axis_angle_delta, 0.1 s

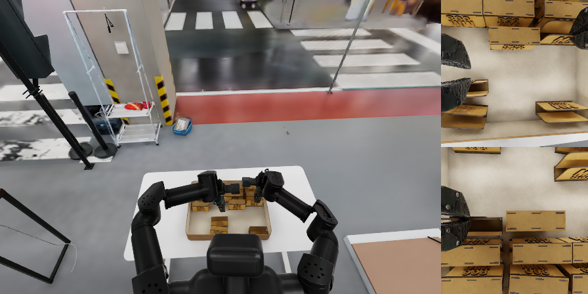R 528 -193 111, 2 14 -99, 100 -5 2, 3. L 468 6 147, -1 -22 -97, -100 5 0, 14. Camera -98 42 1249, 69 -3 -72, -5 -100 -1

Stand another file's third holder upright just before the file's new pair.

right position: -0.4 0.2 -2.8; rotation: 0.05 0.98 0.17 0.8; gripper: 0.0
left position: -1.5 -3.2 -0.5; rotation: -1.00 0.07 0.00 3.2; gripper: 1.4
